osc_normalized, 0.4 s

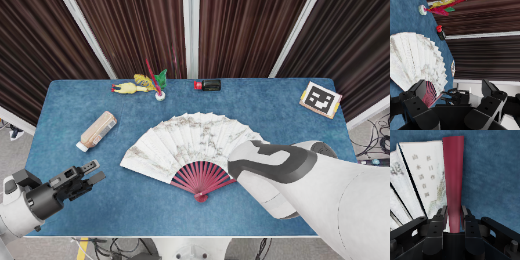R 416 -183 38, 12 18 -98, -90 -39 -19, 21. L 358 262 206, 65 -73 -21, 10 -19 98, 85. Camera 242 1 779, 39 3 -92, 6 -100 -1

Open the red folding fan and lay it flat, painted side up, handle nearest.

[0.000, 0.003, -0.008, 0.000, 0.000, 0.000, 1.00, -0.003, 0.000, 0.018, 0.000, 0.000, 0.000, -1.00]
